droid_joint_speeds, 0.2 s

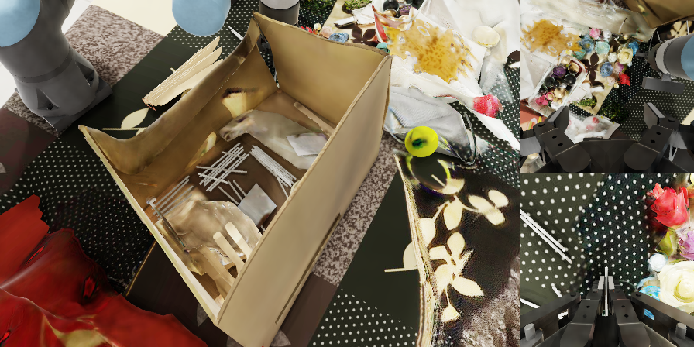R joints -145 -74 131 -146 -90 -92, 276 107 20, 0 0 -100, 79 61 0, 2. L joints -203 -118 115 -90 -90 19, 330 254 330, 2 -2 -100, -66 -75 0, 85. Camera 638 -353 615, -30 34 -89, 75 66 0

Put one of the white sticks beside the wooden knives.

[0.04, -0.02, -0.01, 0.03, 0.00, 0.04, 1.00, 0.00, 0.00, 0.00, 0.00, 0.00, 0.00, 0.00]
